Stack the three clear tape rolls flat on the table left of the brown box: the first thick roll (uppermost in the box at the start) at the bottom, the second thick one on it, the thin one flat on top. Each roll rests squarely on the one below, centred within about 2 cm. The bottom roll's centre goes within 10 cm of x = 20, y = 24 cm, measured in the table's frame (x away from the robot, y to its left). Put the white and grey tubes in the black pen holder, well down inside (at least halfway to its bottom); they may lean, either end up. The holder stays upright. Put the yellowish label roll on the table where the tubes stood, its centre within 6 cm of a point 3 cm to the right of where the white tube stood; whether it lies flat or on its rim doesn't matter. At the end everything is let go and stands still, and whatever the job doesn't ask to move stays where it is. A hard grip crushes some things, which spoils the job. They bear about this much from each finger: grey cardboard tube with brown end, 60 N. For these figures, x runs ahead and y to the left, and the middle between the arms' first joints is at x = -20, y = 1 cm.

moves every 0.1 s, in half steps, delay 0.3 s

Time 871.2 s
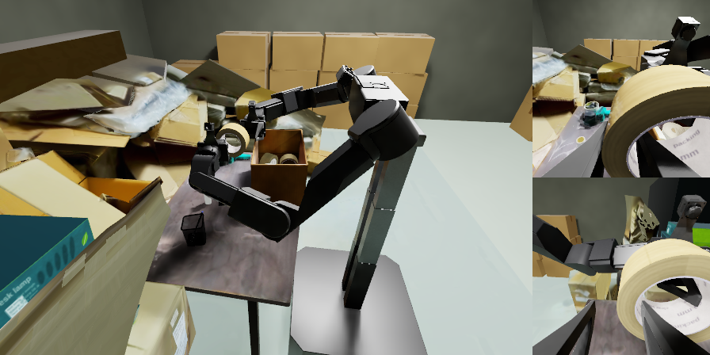C534 R483605474486504401401502514045e538592576 L458605469514502599599496486026e506620377

R527500563535512493500 L532518457470490490490
R524506569535514493500e558456540 L529518449470486488490
R527508561533514489500e553464533 L532516455470486488490
R529504556531514489500 L535516460470488488490
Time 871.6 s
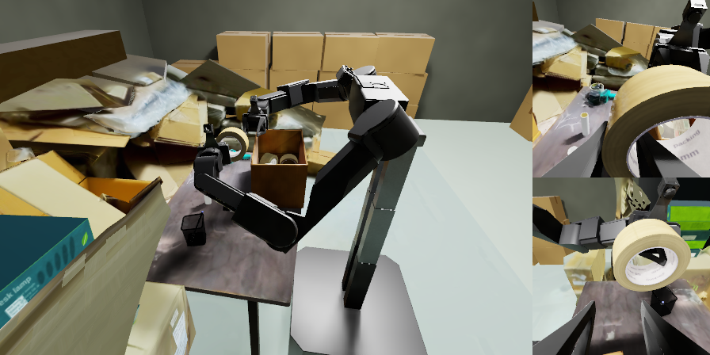C534 R485606482480520404402503521045e545586583 L459608462505516599599487497026e510618367

R525498561533514493500 L535514460470488488490
R524500563535514493500 L532516457470488488490
R527508561535514491500 L532520459470488488490
R529508558533514491500 L529522461470488488490
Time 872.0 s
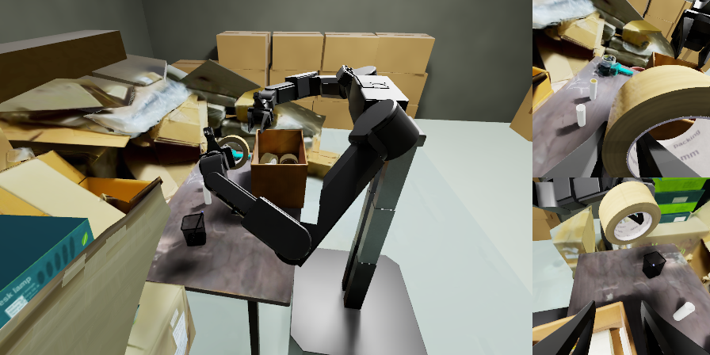C534 R489608494473544414405503531045e554579589 L460612451494537593596478515026e515613355

R529510558533514489500 L529526463470488486490
R529512558533514489500 L527528464472486486490
R528514554533514489500 L527534462470486486490
R528516554533514489500 L528540459470486486490
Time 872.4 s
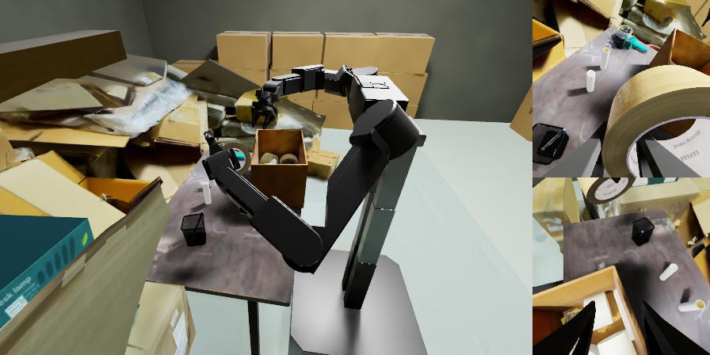C534 R492609505469566431409500541045e561572592 L463616441487557581590473533026e519608347

R530520552533512489532e527494508 L528548457470486486490
R531526556533514491532e527498508 L528554457468486487490
R533532558533516491520 L527560462467486485490
R540540563533514489500 L527562466469486484490
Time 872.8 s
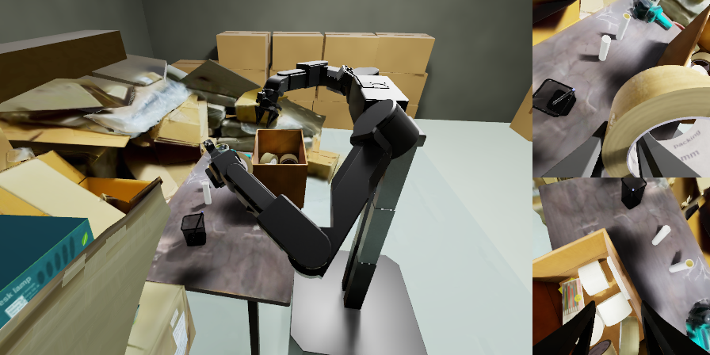C534 R496612516469583453413496549051e566568594 L465623432484573566581472551026e522605342

R541550559533514489500 L525562466469486484490e497474490
R543558558534516487500 L527564464469486484490e493470491
R537544531518508487500 L517536475478494491490
R537544531519508489500 L511524480483494492490
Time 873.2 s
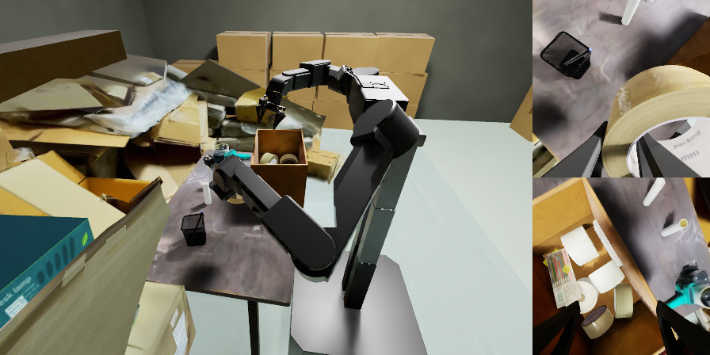C534 R500618527470593477418487556076e569567594 L468635424485587546570477567026e523603340

R538550549529514490500 L512536472476488489490
R540546535518508487500 L511532482481492493490e482472503
R534546527518508487500 L513538480480492491490e478470503
R526550539527512490500 L511542462472488488490
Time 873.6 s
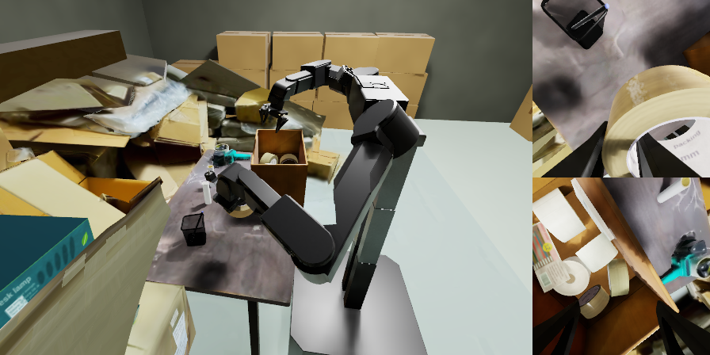C534 R504625535473596497422480560076e570568595 L470644417489595530561483577026e522600339

R526572528517506489500 L512556456467482485490
R518580515505500491500e487508496 L513562464469482482490
R506580515501502492500e481510495 L507562481480490489490e473490520
R495574521503502493500 L505562493491498495490e476488518
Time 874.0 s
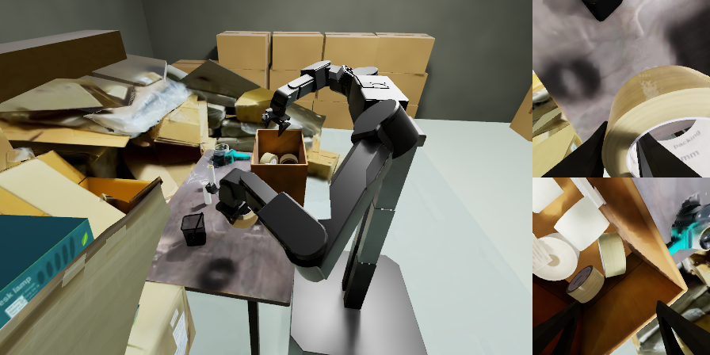C534 R509634543478596515426474561076e569569594 L473654409496599509550494586026e519597341

R492546515 L502538488493500497490
R505538509501502494500 L499534490
R505528507 L500536498
R503526508 L506542501e488500512
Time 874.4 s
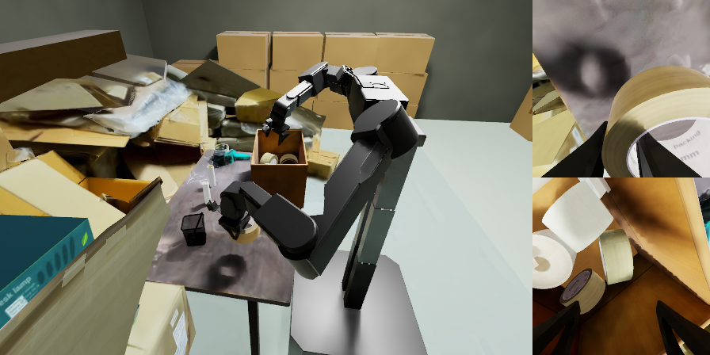C534 R509645544480597515425475561076e567571594 L475665407500600501546499589026e516597344

R505524507 L512542502497502494490e486498512
R505526505 L510532499495502495490
R505526505 L492514501
R507528505 L496514503
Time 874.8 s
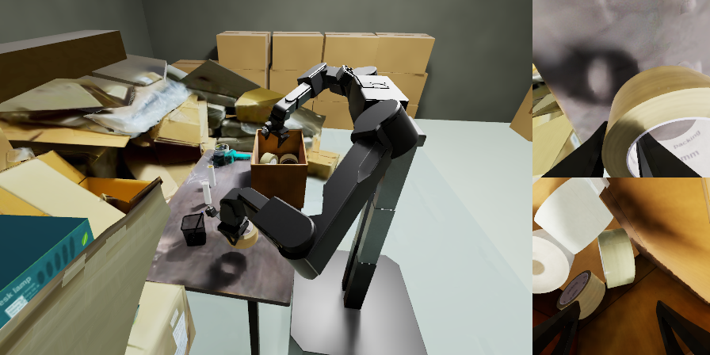C534 R508648545480597515425475562076e566572593 L474671406500600501546499589026e515598345

R507522505e490498498 L500514502
R507518505e490494498 L504518501
R503508506 L504520501e489494508
R497502505 L506522501e489494508
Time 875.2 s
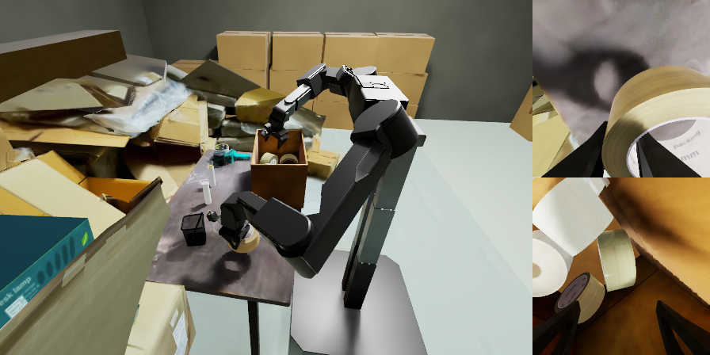C534 R508651545481597515425476562076e565573593 L474674406500600500545500589026e514598346

R499504504 L508514499
R501504504 L494500503
R498502502 L494496503
L496496503
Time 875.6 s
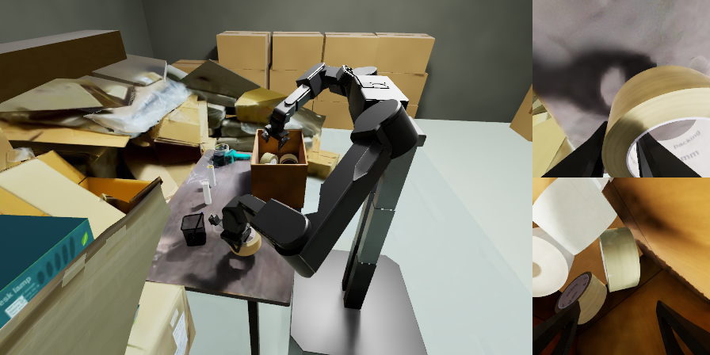C534 R509652545482597515425476561076e564573593 L475678405501600500546500589026e513598347

L497496505
L497496505
L499498504
hold
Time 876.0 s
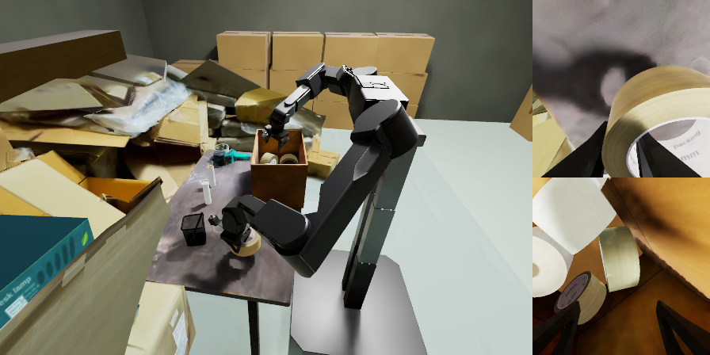C534 R509652546482597516425476561076e564573593 L475678405501600500545500589026e513598347

hold
hold
hold
hold
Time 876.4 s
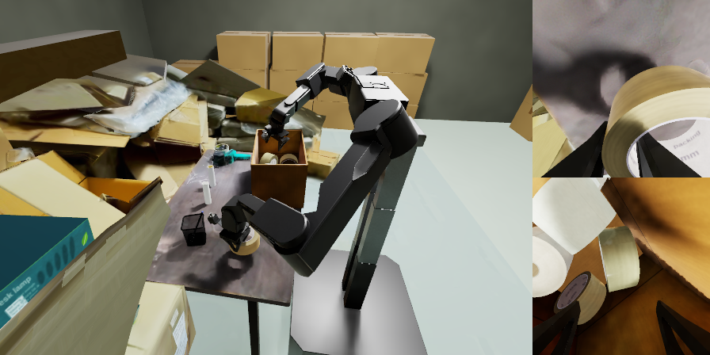C534 R509652546482597516425476561076e563573593 L475677406500600500546500589026e513598347

R497526505502492502500 L500518500498500502490
R491552507505484505500 L500534502497500505490
R496568511504486501500 L507546503494500503490
R505572509503490495500 L514548500494500501490
R502560512503496495500 L516546498
R499554510 L514538496
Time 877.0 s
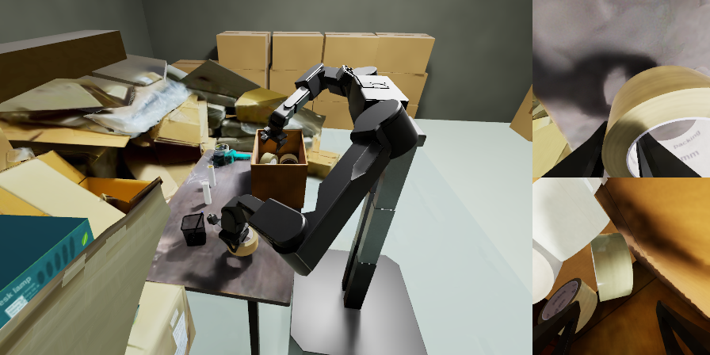C534 R505657546476596515422472556076e562574592 L473680407497600499546503589026e512599348

R499552510 L509532495
R501552510 L509532495
R507536507 L510526497
R510520502e506516501 L510516497
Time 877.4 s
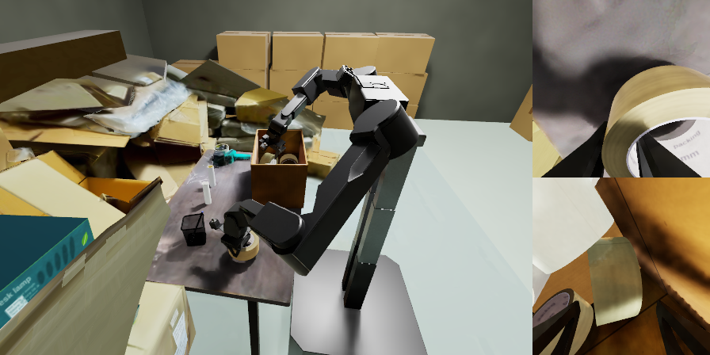C534 R504667548476596516420472553076e558578591 L474686407496600497546505589026e512602351

R510508501500498498460 L510510499500500498534
R506506499498500500460 L508508499500500498534
R501500504500502502460 L510508497500500498531
R505502503500500500460 L508508497500500498511
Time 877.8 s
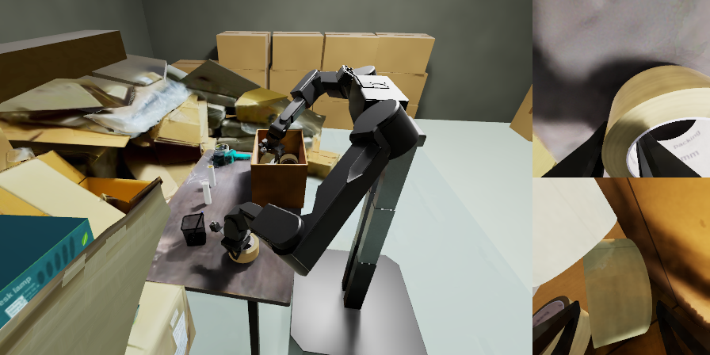C534 R504672548477596516419473552070e557581590 L474688407496600497545505589027e512603352

R504502501500500500460 L510510497
R505502503500500500460 L508508497
R504502501 L504504497
R504502501
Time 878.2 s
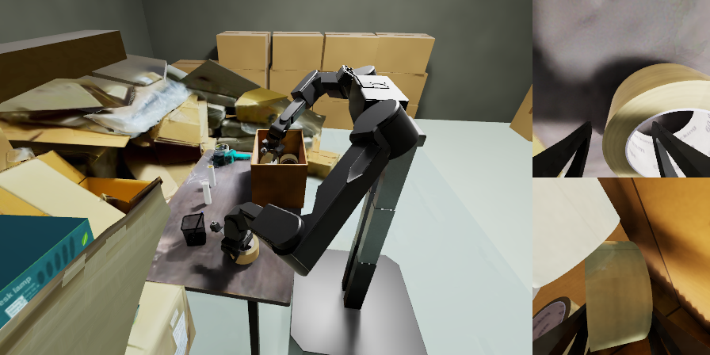C534 R504672548477596516419472552052e557581590 L474689407497600497546505589058e512604352

R504480501 L500472498
R504456501 L500442498
R498430502 L496404515510502502487
R486410500499502506490 L485372518517500508487
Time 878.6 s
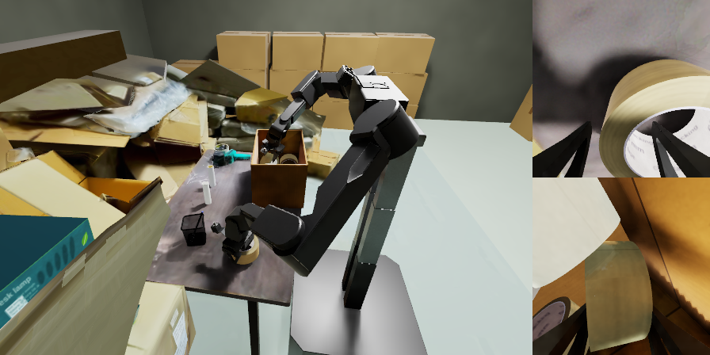C534 R504672548477596516419472552052e558581590 L475689406498600496545504589058e512603351

R481386497497500509490 L484364531529496506492
R483370496497500507490 L488368542537496505500
R478358491497502509490 L488370544539496506500
R475360479498502510490 L488368542539496506500
